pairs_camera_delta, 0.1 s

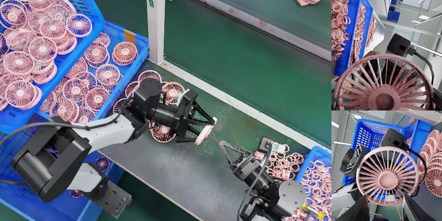R 156 94 677, -66 -69 28, 21 19 96, 35. L 106 52 700, 94 35 -5, 15 -53 -83, 88. Camera 868, 0 -38 -93

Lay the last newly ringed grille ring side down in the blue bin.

R: position x=+15 y=+14 z=-5 rotation rx=-5.9 ry=+11.4 rz=+10.9 grip=-1 | L: position x=-47 y=-36 z=+17 rotation rx=+13.0 ry=-5.1 rz=-6.6 grip=-6
